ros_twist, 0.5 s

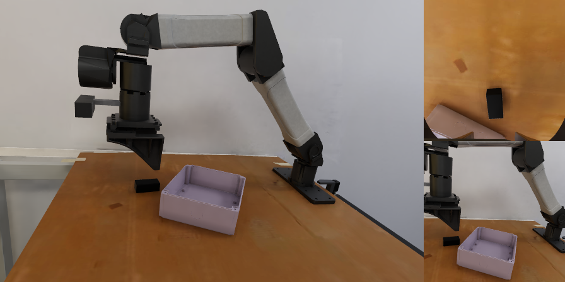R 405 19 72, -2 0 -100, 9 -100 0, 55. Camera 449 517 271, -30 -91 -28, -95 27 14

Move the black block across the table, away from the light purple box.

twist: {linear: {x: 0.015, y: -0.002, z: -0.023}, angular: {x: 0.00, y: 0.00, z: 0.06}}
gripper: {position: 0.055}
